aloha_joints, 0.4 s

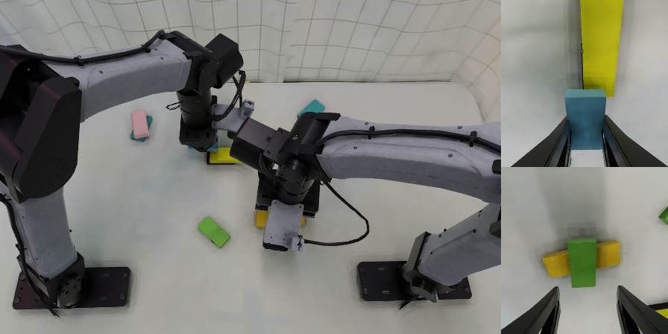R joints 61 91 57 -54 0 -110, 134 -72 69, 1 4 -100, 16 99 5, 55. L joints -39 113 82 -59 0 52, 282 82 58, 0 1 -100, -100 2 0, 31. Camera -89 2 716, 43 -2 -90, -2 -100 1
[-0.684, 1.978, 1.427, -1.028, -0.005, 0.913, 0.31, 1.057, 1.591, 1.001, -0.934, -0.006, -1.927, 0.56]

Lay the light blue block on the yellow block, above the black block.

[-0.698, 1.972, 1.428, -1.027, -0.006, 0.897, 0.00, 1.063, 1.622, 0.993, -0.937, -0.004, -1.929, 0.56]
